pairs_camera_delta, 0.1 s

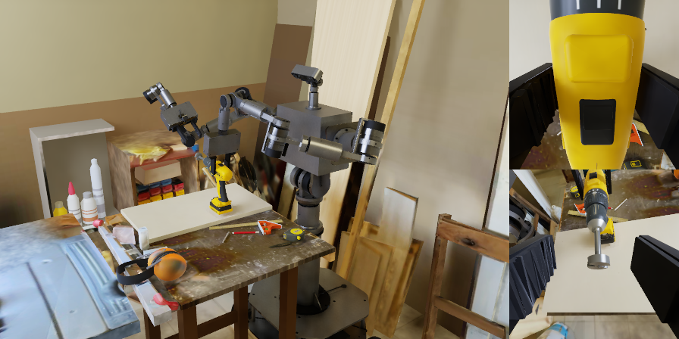R -271 -143 2050, 53 79 -32, -83 39 -41, 60. L -142 -2 1918, -11 87 48, 83 -19 52, 53. Camera 870, 0 -94 -34

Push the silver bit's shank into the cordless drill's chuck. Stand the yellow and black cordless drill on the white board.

L: position x=-1 y=+2 z=+0 rotation rx=-0.1 ry=-0.1 rz=+0.2 grip=-41
